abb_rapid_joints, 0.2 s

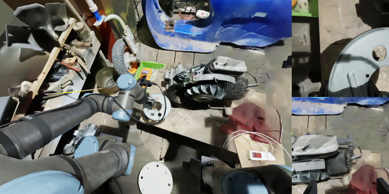R joints -72 -54 -112 -78 82 14, 375 -366 510, 48 -1 -87, 2 -100 2, 88. L joints -90 -85 -148 -34 79 8, 312 116 116, 8 -21 -97, -15 -97 20, 60. Camera 76 -5 850, 35 18 -92, 21 -97 -11
T_ROB_R: MoveAbsJ [-72.1,-54.0,-112.1,-77.6,82.0,14.2], vmax, fine, tool0;
T_ROB_R: g_MoveTo 87.6;
T_ROB_L: MoveAbsJ [-90.1,-84.6,-148.4,-33.8,78.5,7.7], vmax, fine, tool0;
T_ROB_L: g_MoveTo 60.5;

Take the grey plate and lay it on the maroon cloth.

T_ROB_L: MoveAbsJ [-98.1,-75.5,-148.1,-41.7,79.1,-0.3], vmax, fine, tool0;
T_ROB_L: g_MoveTo 46.1;
